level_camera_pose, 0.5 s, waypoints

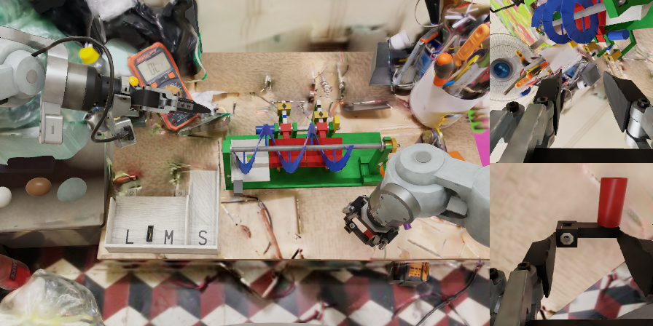R 220 824 250, -5 100 6, 66 8 -74, 50. L -81 613 402, 87 49 12, -47 72 50, 35. Camera 844, -1 90 44, 100 1 0
R555706312495600506566508426050 L480653350587549512453572550035

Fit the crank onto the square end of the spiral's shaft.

R560692317493599513555515417008 L480653350587548512453573550036
